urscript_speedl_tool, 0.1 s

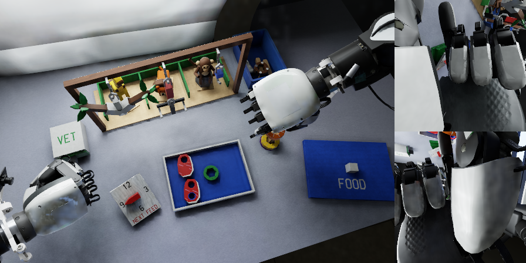R 158 522 217, 5 98 -21, 98 -1 21, 36, tips 22 105 81, 26 45 88, 23 74 8, 41 72 -2, 58 70 -13. L -276 562 137, -17 87 47, 95 2 31, 29, tips 34 -100 70, 36 -49 77, 15 -76 6, 30 -74 -6, 46 -72 -18. Camera 636, 0 93 37, 100 0 0

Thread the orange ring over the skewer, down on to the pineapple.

speedl(in_tool([0.017, 0.026, -0.022, 0.10, 0.04, 0.19]), a=5) # right
rq_move(208) # right
set_thumb([0.000, 0.000, 0.000]) # right
set_index([0.000, 0.000, 0.000]) # right
set_middle([0.000, 0.000, 0.000]) # right
set_ring([0.000, 0.000, 0.000]) # right
set_little([0.000, 0.000, 0.000]) # right
speedl(in_tool([0.000, 0.000, 0.000, 0.00, 0.00, 0.00]), a=5) # left
rq_move(167) # left
set_thumb([0.000, 0.000, 0.000]) # left
set_index([0.000, 0.000, 0.000]) # left
set_middle([0.000, 0.000, 0.000]) # left
set_ring([0.000, 0.000, 0.000]) # left
set_little([0.000, 0.000, 0.000]) # left
